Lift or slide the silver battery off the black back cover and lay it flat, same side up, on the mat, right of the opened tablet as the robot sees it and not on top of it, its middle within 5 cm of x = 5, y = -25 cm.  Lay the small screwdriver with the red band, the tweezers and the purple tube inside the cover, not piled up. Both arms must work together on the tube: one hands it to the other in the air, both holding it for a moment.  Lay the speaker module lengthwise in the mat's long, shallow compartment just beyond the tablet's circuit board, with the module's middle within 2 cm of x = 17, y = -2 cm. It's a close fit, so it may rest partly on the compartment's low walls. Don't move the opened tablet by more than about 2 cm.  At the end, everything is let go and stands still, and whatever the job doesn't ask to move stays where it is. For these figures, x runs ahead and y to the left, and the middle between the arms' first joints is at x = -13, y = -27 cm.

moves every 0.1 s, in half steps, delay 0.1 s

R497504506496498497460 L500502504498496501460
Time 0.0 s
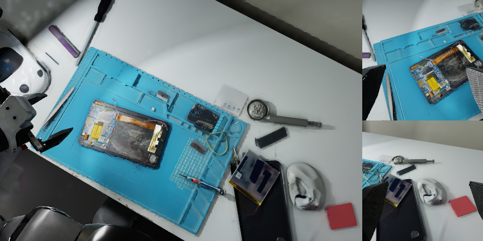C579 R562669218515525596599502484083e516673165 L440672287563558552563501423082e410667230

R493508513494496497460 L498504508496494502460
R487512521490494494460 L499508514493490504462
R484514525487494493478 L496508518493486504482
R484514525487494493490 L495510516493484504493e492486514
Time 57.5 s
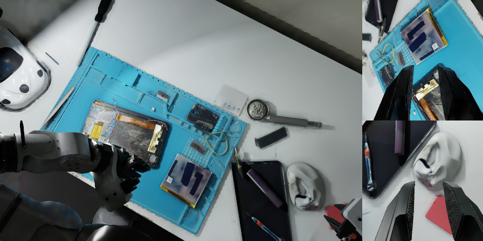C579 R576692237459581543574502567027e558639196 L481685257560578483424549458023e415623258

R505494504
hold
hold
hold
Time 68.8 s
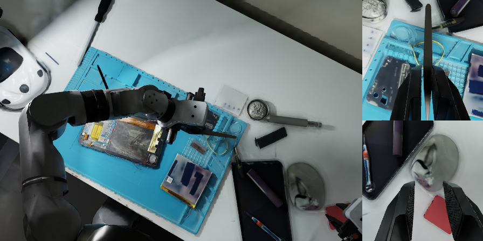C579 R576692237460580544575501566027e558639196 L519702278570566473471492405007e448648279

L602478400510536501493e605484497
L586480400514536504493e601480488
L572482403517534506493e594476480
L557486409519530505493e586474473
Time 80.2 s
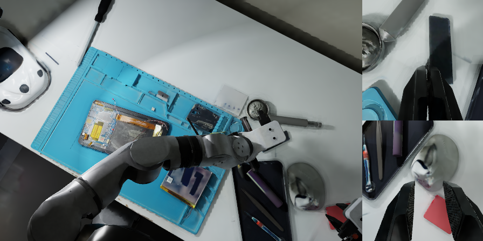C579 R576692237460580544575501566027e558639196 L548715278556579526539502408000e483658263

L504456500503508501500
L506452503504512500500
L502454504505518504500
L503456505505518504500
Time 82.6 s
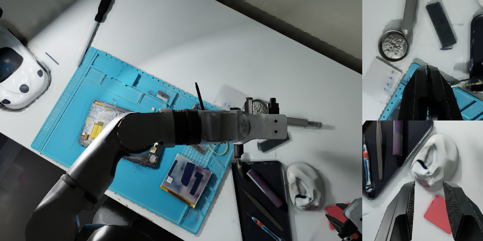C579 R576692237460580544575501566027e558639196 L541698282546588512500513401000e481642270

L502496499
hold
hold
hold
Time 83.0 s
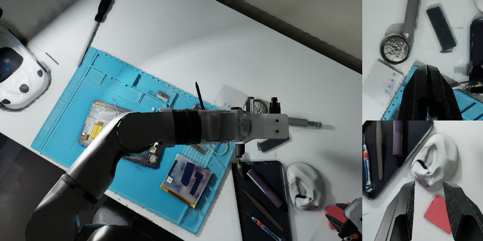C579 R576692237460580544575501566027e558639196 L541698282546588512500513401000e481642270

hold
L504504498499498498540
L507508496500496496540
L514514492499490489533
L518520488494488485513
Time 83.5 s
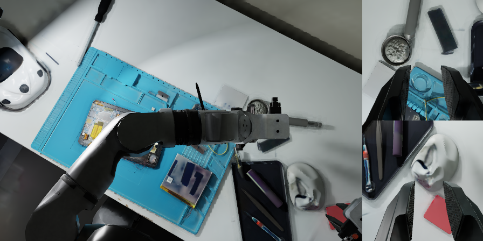C579 R576692237460580544575501566027e558639196 L542699282549586514504514401041e481644270

L524520482492486482500
L527520483493486479500
L525518484494488481500
L525516486494488481500
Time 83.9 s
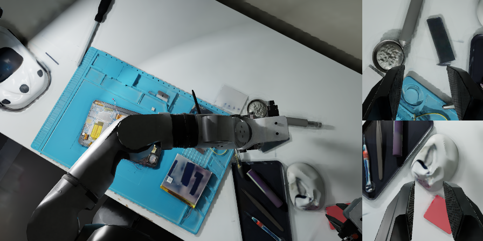C579 R576692237460580544575501566027e558639196 L546702280555582516513511401042e480648270

L525514484494488481500
L524516485493488483500
L519512485494492485500
L517512489495492487500
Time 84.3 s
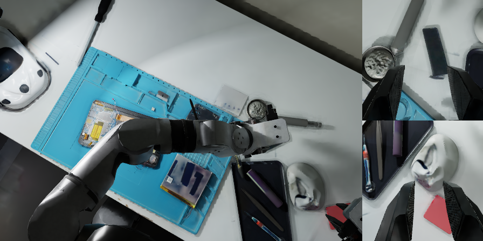C579 R576692237460580544575501566027e558639196 L550704278563576517519506402042e480653268

L513514495496490489500
L513516495496490489500
L512514498497492490500
L506512503499494494500
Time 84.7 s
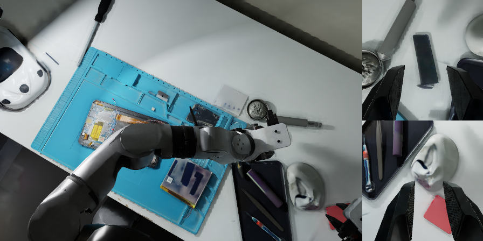C579 R576692237460580544575501566027e558639196 L552706276567572518524502403042e480656267

L503512501
L502516499499496498500
L501518497
L502520499499498498500
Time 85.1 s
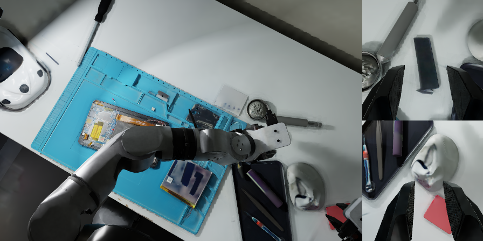C579 R576692237460580544575501566027e558639196 L553707276568571519526501403042e480657266

L499518498
L498518501
L499518498498498501500
L499520498
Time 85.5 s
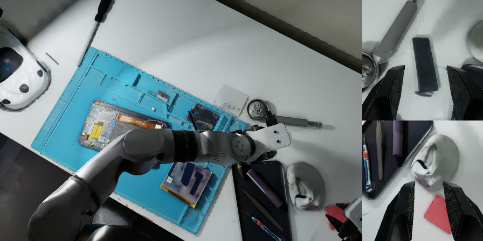C579 R576692237460580544575501566027e558639196 L554709276569570520527501404042e481658265

L498518496
L497516499
L497518499
L497520499
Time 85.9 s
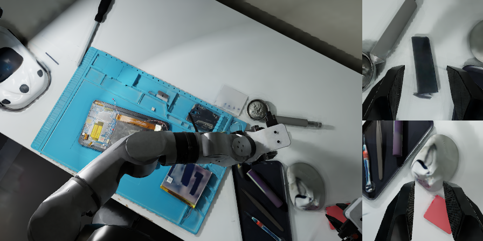C579 R576692237460580544575501566027e558639196 L554710276569570520527500404042e482659264

L498520496
L496520497
L495516498
L495514498
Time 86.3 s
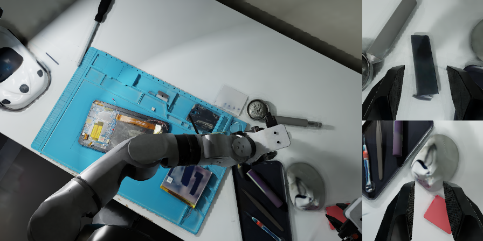C579 R576692237460580544575501566027e558639196 L554712276569570520528500404042e482659263

L496510497
L495512498
L496510497
L496510497
L497508499
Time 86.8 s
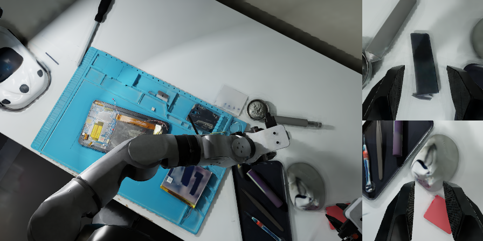C579 R576692237460580544575501566027e558639196 L554712276568570520528500404042e482659262

L497504499
hold
hold
hold
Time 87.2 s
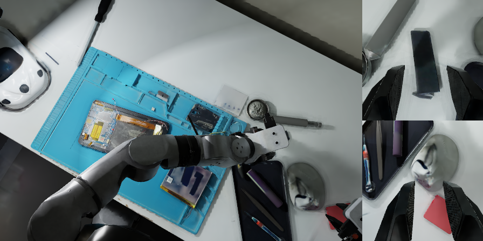C579 R576692237460580544575501566027e558639196 L554713276568571520528500404042e482660262

L500502500499498498500
L498504501499494498500
L499506503501488497500
L500506500499486498500
L502502499499490498500
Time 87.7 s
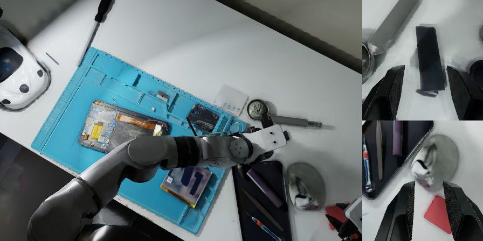C579 R576692237460580544575501566027e558639196 L553714277567570524533501406042e482661262

L504502498499494498500
L500504500497494499500
L500506500497494499500
L498508501
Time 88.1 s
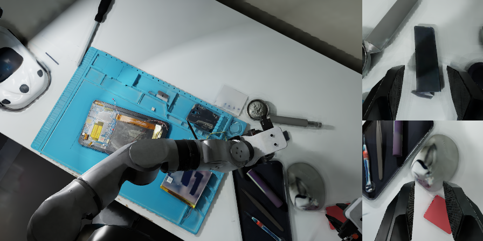C579 R576692237460580544575501566027e558639196 L553715276567570526535501406042e482662261

L501508502
L500510500
L500508500
L500506500
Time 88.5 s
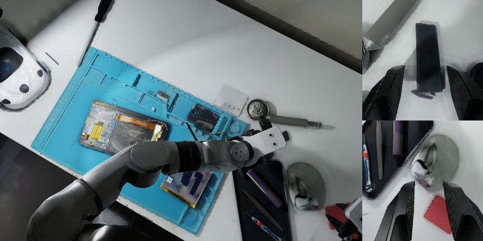C579 R576692237460580544575501566027e558639196 L553716276567570526537500407042e483662260

L498504501
L497504499
L497504499
L496504502
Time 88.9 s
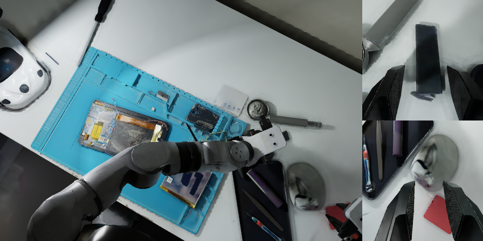C579 R576692237460580544575501566027e558639196 L554716276567569526537500407042e483662259

L496504500
L497504499
L499504498
L496504502
L497504499
L498504496
L497504499
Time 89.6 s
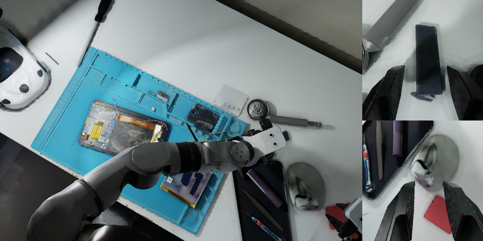C579 R576692237460580544575501566027e558639196 L554716277567569526536500407042e483662259

L497502499
L497504499502500504500
L499506498504500503500
L498506501506498503500
L498504501505500502500
L496506500
L496504497
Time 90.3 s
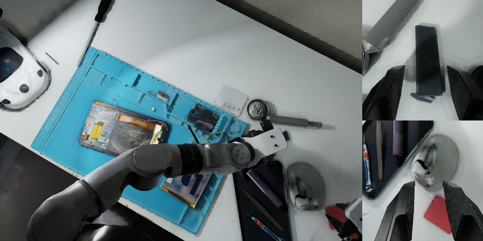C579 R576692237460580544575501566027e558639196 L554716277567569528536503407042e484662259

L496506497501500502460
L495506498499500503460
L496504497499500503471
L496504497499500503472
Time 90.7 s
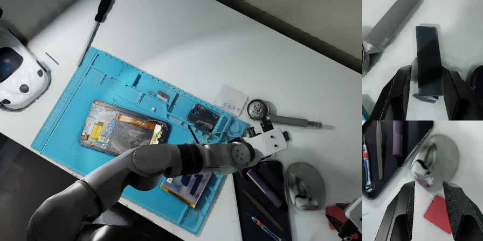C579 R576692237460580544575501566027e558639196 L554716277567569529536503407028e484662259

L497504499499500503472
L497504499499500503472
L497504499
L497504499
L497504499
L497504499
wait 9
L497494499
L497484499
L499474498
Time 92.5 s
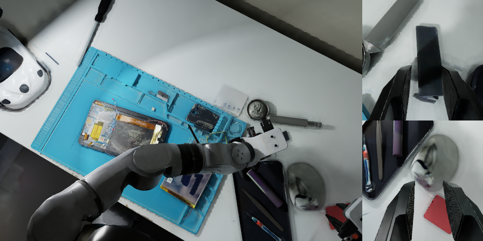C579 R576692237460580544575501566027e558639196 L552716277564571529537505407028e483662260

L506462494
L512454493499500494490
L520456491499502489490
L527448492499502487490
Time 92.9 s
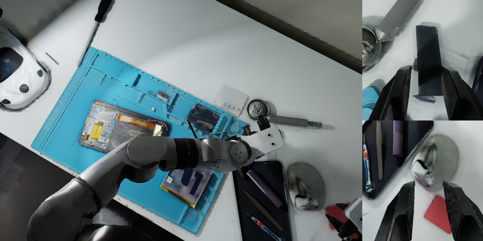C579 R576692237460580544575501566027e558639196 L550715277561574529537506407028e481661263

L528442496501502486490
L526440497501500486490
L525444495499502487490
L524446494499502487490
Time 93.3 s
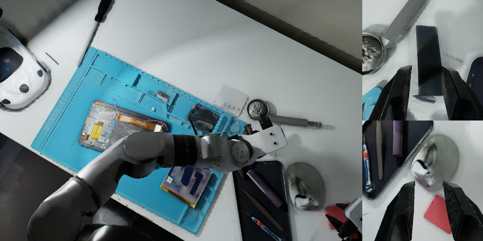C579 R576692237460580544575501566027e558639196 L550710277561574529537506407028e481659264

L525454495499500487490
L525462495499500487490
L526466497499500487490
L525466495499502487490
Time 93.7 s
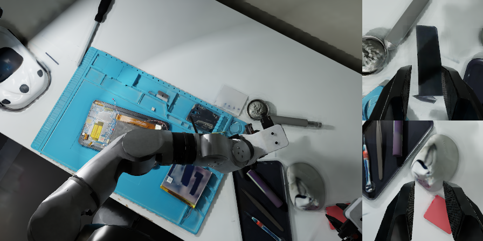C579 R576692237460580544575501566027e558639196 L550709277561574529537506407028e480658265

L526468497499500487490
L525468495499500487490
L520474498500500488490
L511484499501500493490
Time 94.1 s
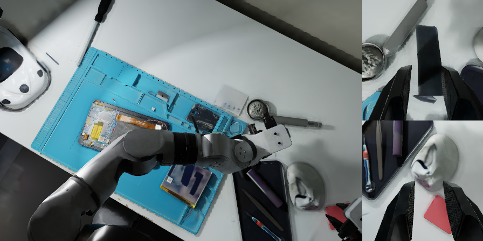C579 R576692237460580544575501566027e558639196 L552706276564571528537504407028e481658265

L507490501
L504496503
hold
hold
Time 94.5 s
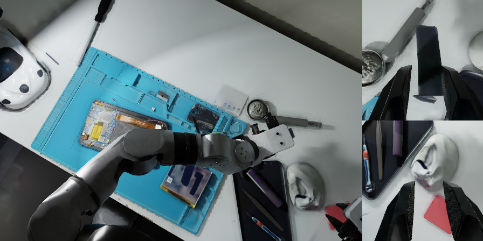C579 R576692237460580544575501566027e558639196 L553705276566570529537504407028e481658265

L497502504
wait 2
L498502505e498500501
L496500518504500498490e494498506
L493496538506500494490e487498514
L489492563510502490490e479496521
L483488580514504488490e471494525
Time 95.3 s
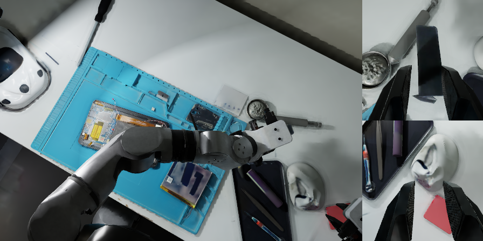C579 R576692237460580544575501566027e558639196 L553704281568567530537504407028e478657267

L475484591518508488490e464492529
L466482596523512487490e458490532
L453478601525516488490e452488533
L443476595527522492490e447486532
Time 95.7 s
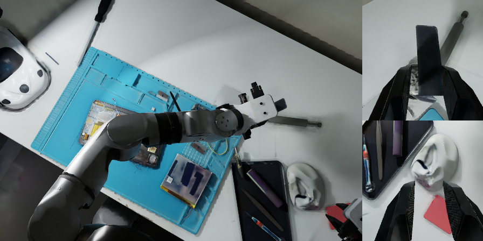C579 R576692237460580544575501566027e558639196 L545701301575557532531513406028e470655273

L431476586529528498490e441484530
L417482573528536505490e439482527
L401492561526540513490e436478524
L382502551523540521490e433476519
